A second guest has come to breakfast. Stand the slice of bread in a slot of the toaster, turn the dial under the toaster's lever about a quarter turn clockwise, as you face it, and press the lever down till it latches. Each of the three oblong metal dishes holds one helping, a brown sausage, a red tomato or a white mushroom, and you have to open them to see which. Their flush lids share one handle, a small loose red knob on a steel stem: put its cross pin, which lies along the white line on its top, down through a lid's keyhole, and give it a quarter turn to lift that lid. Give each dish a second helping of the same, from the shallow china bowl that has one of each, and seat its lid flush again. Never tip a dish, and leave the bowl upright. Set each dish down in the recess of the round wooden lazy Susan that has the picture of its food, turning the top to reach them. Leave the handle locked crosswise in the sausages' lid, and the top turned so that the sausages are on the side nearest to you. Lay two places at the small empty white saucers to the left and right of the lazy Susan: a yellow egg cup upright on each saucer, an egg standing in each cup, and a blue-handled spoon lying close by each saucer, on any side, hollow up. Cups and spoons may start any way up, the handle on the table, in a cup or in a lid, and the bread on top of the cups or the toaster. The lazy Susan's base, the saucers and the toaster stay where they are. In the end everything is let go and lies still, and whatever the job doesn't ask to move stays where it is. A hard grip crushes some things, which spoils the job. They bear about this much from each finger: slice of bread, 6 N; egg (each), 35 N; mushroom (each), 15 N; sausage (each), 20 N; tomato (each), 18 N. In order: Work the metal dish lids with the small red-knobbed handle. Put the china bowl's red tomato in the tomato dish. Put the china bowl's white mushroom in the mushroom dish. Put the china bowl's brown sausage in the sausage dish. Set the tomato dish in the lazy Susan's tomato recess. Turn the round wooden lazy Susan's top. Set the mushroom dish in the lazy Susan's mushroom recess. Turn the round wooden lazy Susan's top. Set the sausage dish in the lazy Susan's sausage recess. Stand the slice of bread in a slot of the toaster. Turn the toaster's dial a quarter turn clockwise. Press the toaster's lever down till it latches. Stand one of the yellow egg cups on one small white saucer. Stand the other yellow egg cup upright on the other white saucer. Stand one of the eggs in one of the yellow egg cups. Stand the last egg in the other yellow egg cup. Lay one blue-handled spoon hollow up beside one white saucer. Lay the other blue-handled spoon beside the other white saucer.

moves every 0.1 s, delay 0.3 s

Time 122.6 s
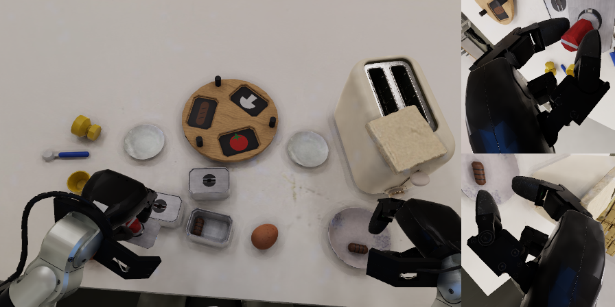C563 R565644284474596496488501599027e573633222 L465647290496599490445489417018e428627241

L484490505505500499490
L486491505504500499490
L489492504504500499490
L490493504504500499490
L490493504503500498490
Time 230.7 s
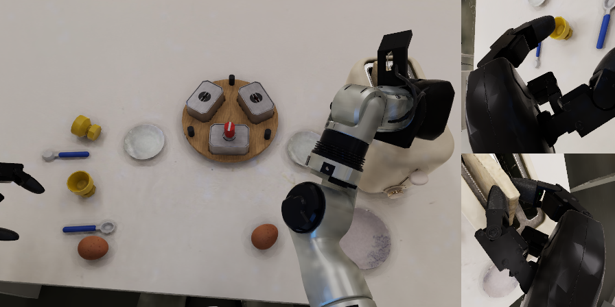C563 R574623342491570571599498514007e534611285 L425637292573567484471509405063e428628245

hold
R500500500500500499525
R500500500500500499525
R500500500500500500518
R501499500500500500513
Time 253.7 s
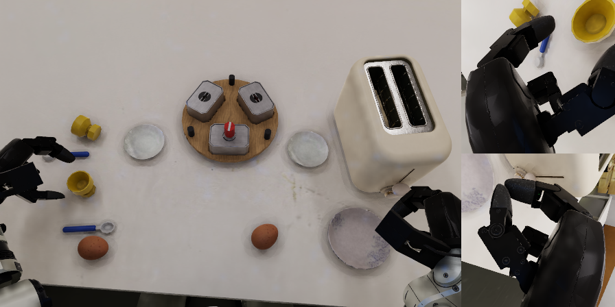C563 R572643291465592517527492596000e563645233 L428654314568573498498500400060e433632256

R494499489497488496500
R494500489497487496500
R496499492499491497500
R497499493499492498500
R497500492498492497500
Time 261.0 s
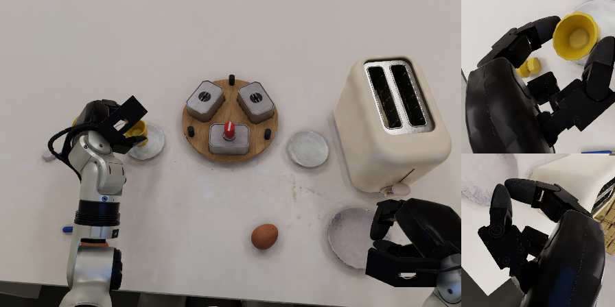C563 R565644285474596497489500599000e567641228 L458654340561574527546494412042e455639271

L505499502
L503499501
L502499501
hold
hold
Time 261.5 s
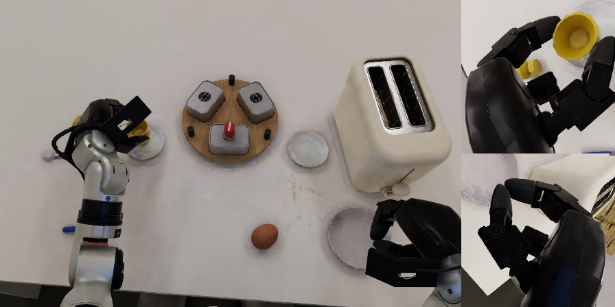C563 R565644285474596497489500599000e567641228 L459654340560575527545496411042e455639271

hold
L500505499499500499490
L500509499
L499511498499500498490
L499511498
L499510499
L499508499
L499509499
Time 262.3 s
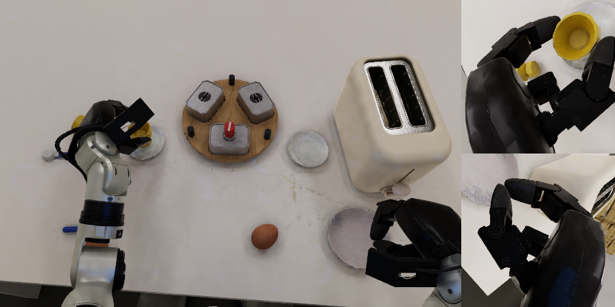C563 R565644285474596497489500599000e567641228 L460656340560576526545496411042e456639271

L499509499
L499507500499499498520
L499504499499499498520
L499503499499499498516
L500501499500500499510
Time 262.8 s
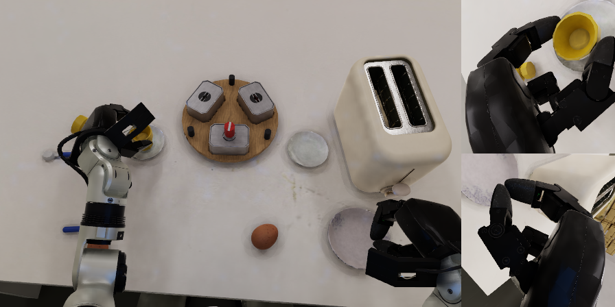C563 R565644285474596497489500599000e567641228 L460659340560575526545495411042e456640270

L500501499499500499508
L500501499499500499506
L500501499499500499506
L500501499500500499505
L499501500500500499505
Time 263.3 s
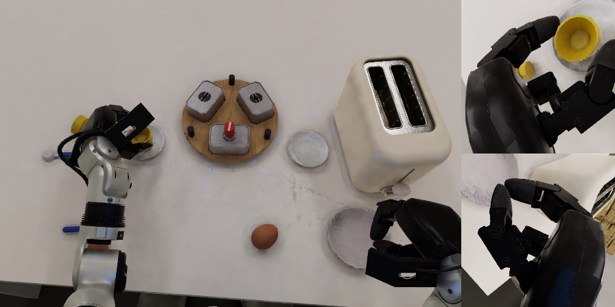C563 R565644285474596497489500599000e567641228 L459659340561575526545495411050e456640270

L499501500500499500505
L500501500500500500505
L499500500500500500505
L500500500500500500505
L500500500500500500505
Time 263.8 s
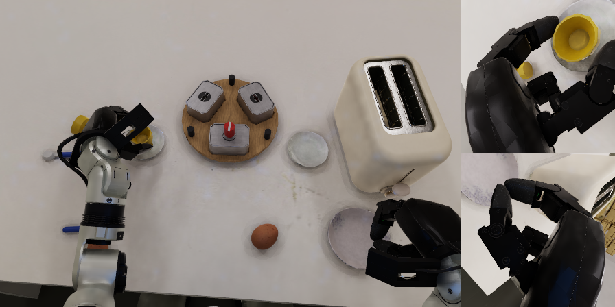C563 R565644285474597497489500599000e567641228 L459660340562574526545494411050e456640270

L495492498
L489485496
L486480495500501502500
L485480495500501504500
L486485496500504508500
L488489497500506511500
L490495500500509515500
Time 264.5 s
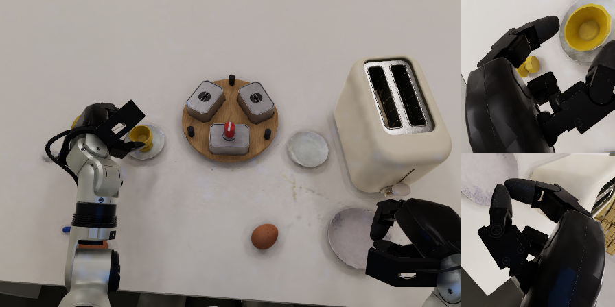C563 R565644285474597497489500599000e567641228 L455655339561575525545494411051e453639270

L492500501499511518500
L492503502498512520500
L491504503498511520500
L490504503499511520500
L489504503499511520500
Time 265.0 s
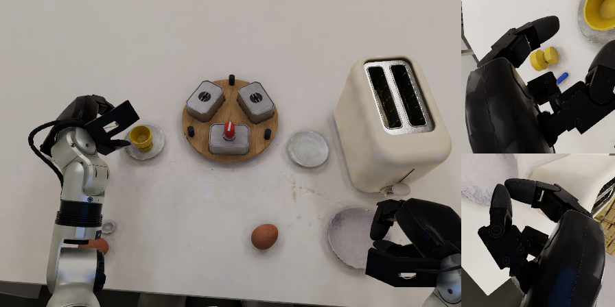C563 R565644285474597497489500599000e567641228 L451653338548586519535501406051e449636270

L489504503499511520496
L489504503499511520500
L489503503499511520500
L489503504499510520500
L489503504499510520500
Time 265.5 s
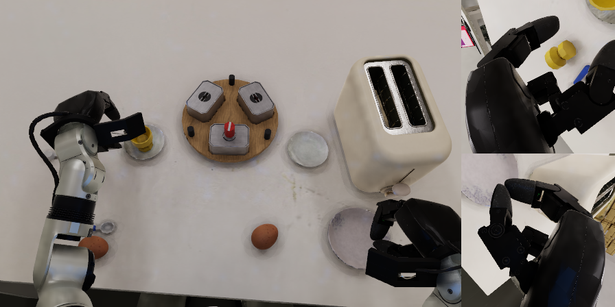C563 R565644285474597497489500599000e567641228 L447655339524596511516507402051e445633270

L488503503500510520500
L487503503500511520500
L487502503500511520500
L487502503499510520500
L487502503499510520500
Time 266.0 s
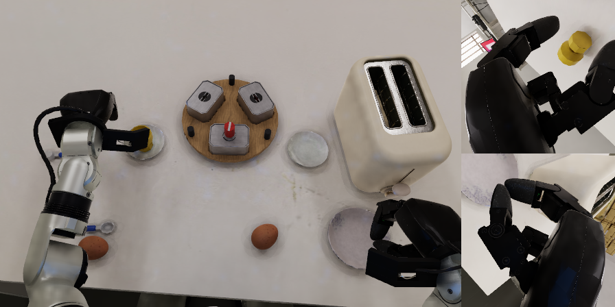C563 R565644285474597497489500599000e567641228 L444657341496600509495509400051e444631271

L490500503500506513500
L490500502500505512500
L490500503500506513500
L490500503500505512500
L489500502500505513495
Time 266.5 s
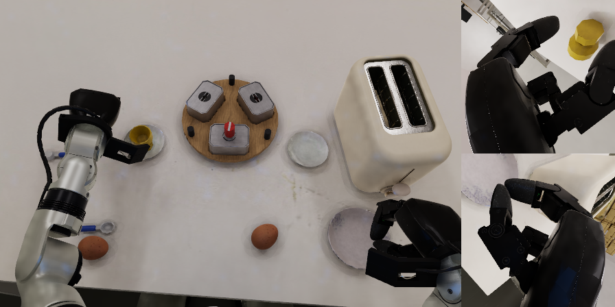C563 R565644285474597497489500599000e567641228 L441660342471595511477504403051e442629271

L488500502500506514495
L489499503501506513500
L492498502501503507500
L494497501
L494496501
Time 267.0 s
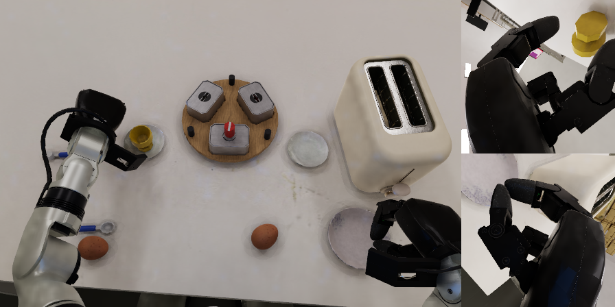C563 R565644285474597497489500599000e567641228 L438661342456588514466498406049e442628272

L494496501
L494496501
L496497501
L497497501
L498497501
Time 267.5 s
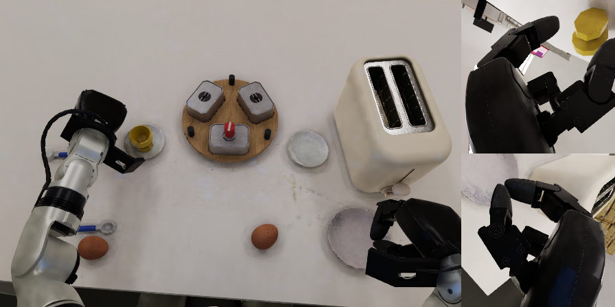C563 R565644285474597497489500599000e567641228 L437661342452586516464497407048e442627272

hold
hold
hold
hold
L496507502
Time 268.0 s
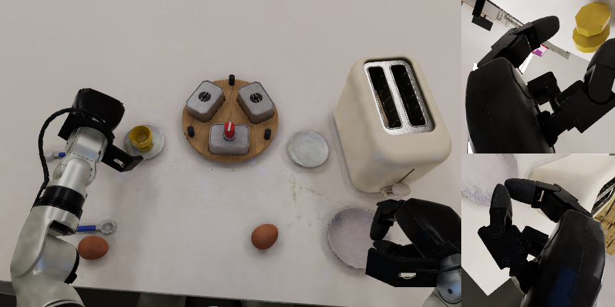C563 R565644285474597497489500599000e567641228 L437660343452586516465498407048e442627272

L492513503500502500500
L491517503
L494519502498503500500
L496518502
L495517501
L498512499499501501460
L499508498499501501460
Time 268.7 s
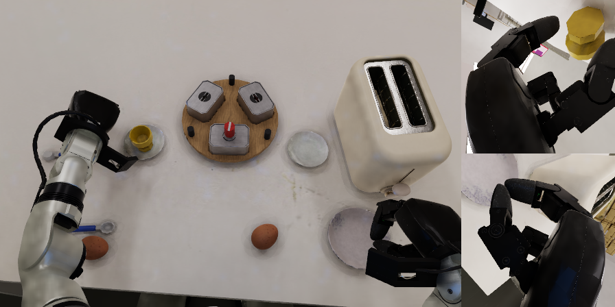C563 R565644285474597497489500599000e567641228 L433665345453587518464499407048e444627275

L503504499499502501466
L502504499499501501474
L503504499499501501474
L503504499499501501474
L503501500
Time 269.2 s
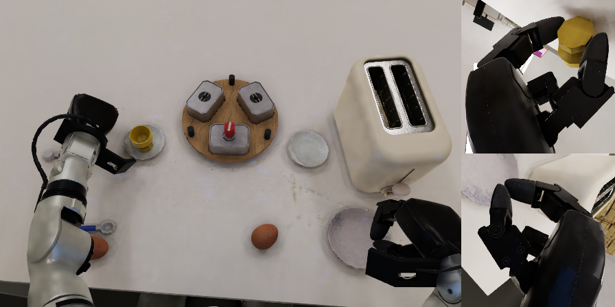C563 R565644285474597497489500599000e567641228 L432667345453587518463499407030e447626276

L502499500
L502494501
L502490501
L501480500
L501472499
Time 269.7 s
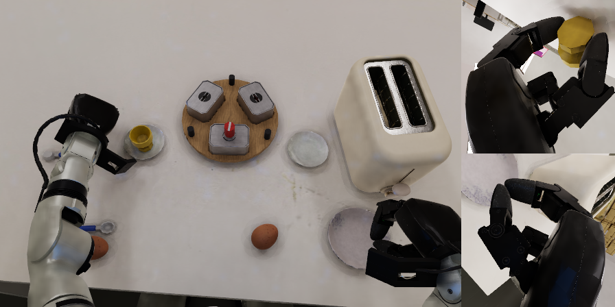C563 R565644285474597497489500599000e567641228 L432667345452586517463498407030e446626276

L503479499
L504489501
L502495501
L499496501
L499496501
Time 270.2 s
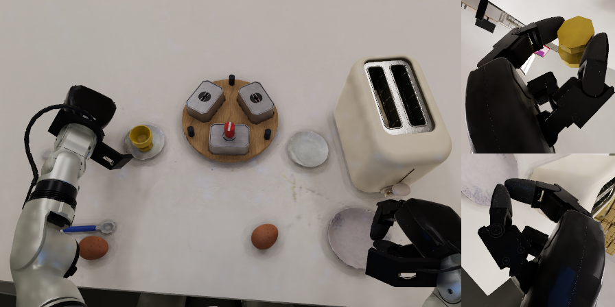C563 R565644285474597497489500599000e567641228 L433660344451586517462497408030e442625274

L498497501
L499497501
L499498501
hold
hold
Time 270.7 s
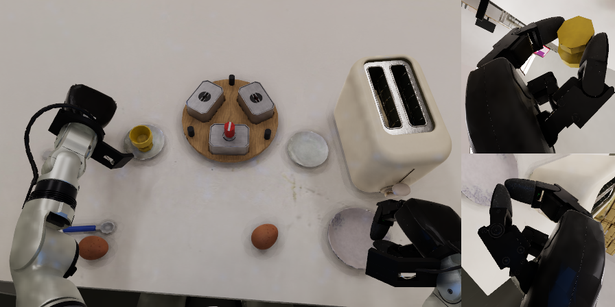C563 R565644285474597497489500599000e567641229 L433660345452586517462497407030e442625273

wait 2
R490498504497494503514 L511493492500507499490
R479495508495488506508 L522487485499515498490
R480496507495489507506 L525488487499515498490
R478498506494488508511 L532487488500517497490
R474497508493486508511 L532485484500517497490
R479496507495488506509 L524488486500514498490
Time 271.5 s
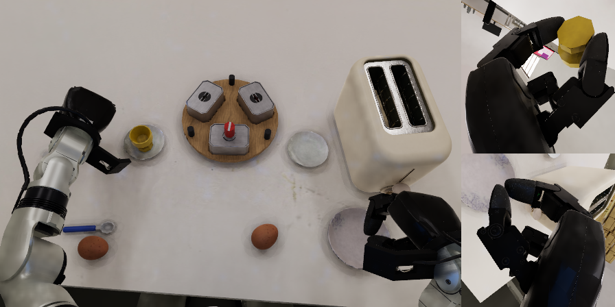C563 R561642287471595492479502598001e569640233 L436656341455587521452497412030e438624269

R478497507494488507515 L528486486500515497490
R475496508493487508513e505492520 L529485483499517497490
R479496507494489506511e506491517 L523488485499514498490
R478497506493488507516 L526487485500515497490
R473496509494486509514 L528486483500516497490
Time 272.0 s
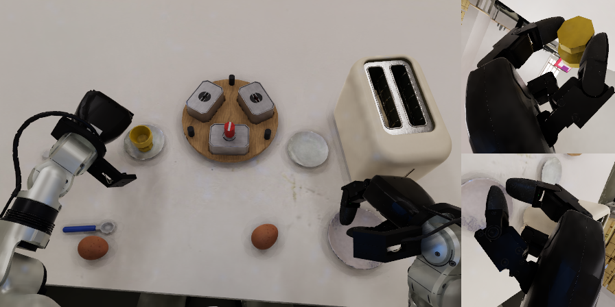C563 R551640291464591479461505592010e570639241 L447651334463588530434498425030e433623264

R479496508495489507512 L522488485499513498490
R478497507494488507516 L524487484499514497490
R475495508493486507515 L526486482499516497490
R478495508495488506512e498492520 L522488485500514497490
R478496507494488506516e497491519 L524489483499515497490
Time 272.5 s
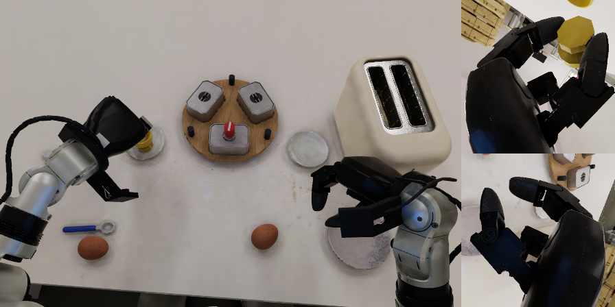C563 R542638294460585466445508583021e570636250 L456645328472589536419499441030e430620261

R474495509494486508514 L527487481499516497490
R478494508496488507512 L522489484499513497490
R478495508495488507516 L524492484500514497490
R474493509494486507514 L528493481499516497490
R478493508496488507512 L523494485500513498490
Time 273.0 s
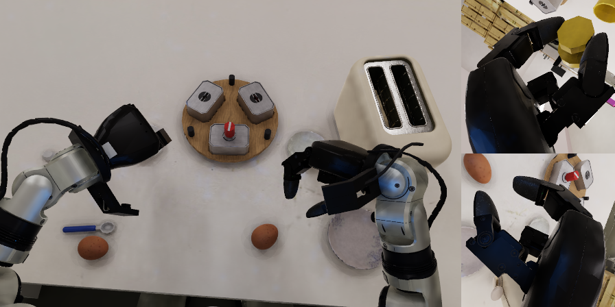C563 R532636298460578453431508572031e568634259 L466640321483590540409501459030e429618261

R479494507496488506516e489489519 L525497483499514497490
R476493509495486507514e486487522 L529500480499516497490
R478492508496488507512 L525500483499514497490
R477493508495487507516 L526501482498515497490
R475491509496485508514 L530502480498517497490
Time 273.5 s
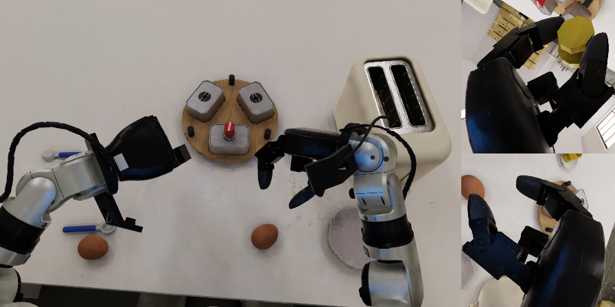C563 R523635302462571441419505558043e562632267 L475637314494590543402503479030e429618261

R478491508497488507512 L526502482498514497490
R490495504498494503509 L526503481498515497490
R497496501500497501507 L530503479498517497490
R496494500502498501506 L526502482498514497490
R496494500502498501506 L524503482497513498490
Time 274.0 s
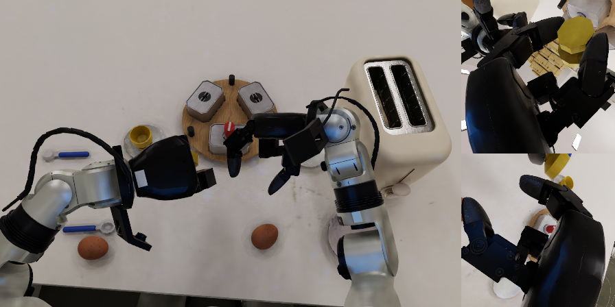C563 R514633306466562429410500543053e554628276 L486637307506590542400506501030e432620264

R496493500502498501506e504493503 L523503482497513498490
R496494500502498501506e504492503 L525502481497514498490
R497495500501498501505 L515503487498509498490
R498498500501499502505 L513503488498508499490
R498498501501500502505 L515501488498509497490
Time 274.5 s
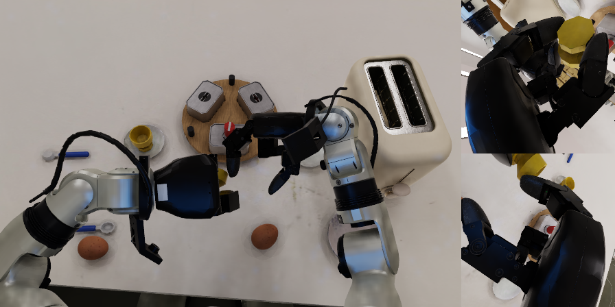C563 R514633306467562429409501542055e554627276 L497637299517590539403509522030e435622268

R498498501501500501505 L517500487498509497490
R498498501500501501505 L517499487498509495490
R501500500500500499505 L511501491498505498490
R501500500500500500505 L509502492498505499490
R501500500500500500505 L509502492498505499490
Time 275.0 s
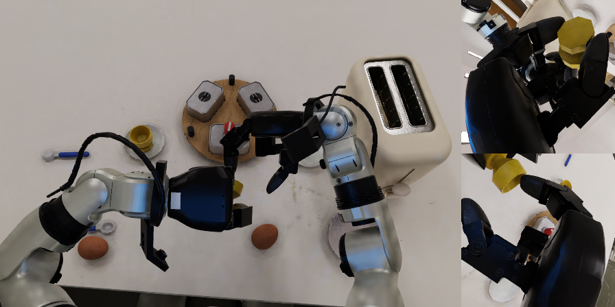C563 R513632306467563429409499541055e555626276 L503637295523590537406510533030e438623271

R501500500500500500505 L509502492498505499490
R500500500500500500505 L507502494498504499490
R500500500500500500505 L504502496498502499490
R500500500500500500505 L502502497
R500500500500500500505 L502502498
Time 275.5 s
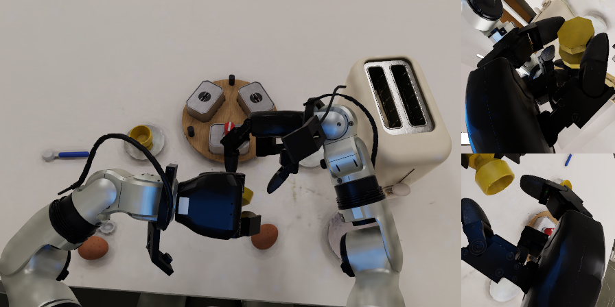C563 R513632306467562429409499541055e555626276 L506637293526590535409511539030e440624272

R500500500500500500505 L502502498
R500500500500500500505 L502502498
R500500500500500500505 L501502498
R500500500500500500505
R500500500500500500505
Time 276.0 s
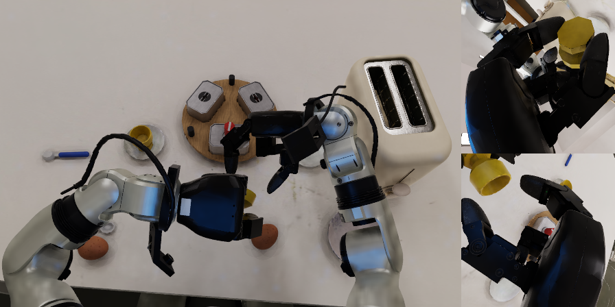C563 R513632306467562429409499541055e555626276 L506637292526590534409511540030e441624273

R500500500500500500505
R500500500500500500505
R497504495500499500505
R494508491499498501505
R493509490499497501505
R494509491499498501505
